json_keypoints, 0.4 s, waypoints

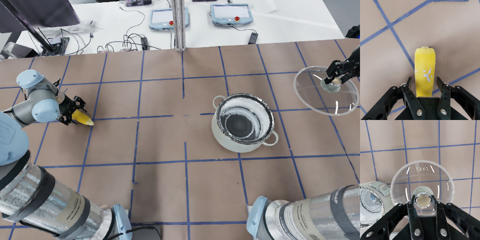R 545 -577 245, 0 0 -100, -6 -100 0, 46. L 560 541 19, -1 0 -100, 88 -48 -1, 74. Camera 160 -6 785, 42 3 -91, -3 -100 -5
{"right": {"points": [544.7, -577.7, 365.3, 547.1, -544.6, 245.4, 543.2, -610.3, 245.3]}, "left": {"points": [561.0, 541.0, 138.9, 601.4, 518.2, 18.6, 518.7, 563.4, 19.3]}}

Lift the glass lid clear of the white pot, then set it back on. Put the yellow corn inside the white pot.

{"right": {"points": [544.5, -577.6, 365.3, 545.9, -564.5, 245.4, 544.4, -590.4, 245.3]}, "left": {"points": [561.2, 541.1, 137.5, 601.4, 518.5, 17.2, 519.0, 563.3, 17.9]}}
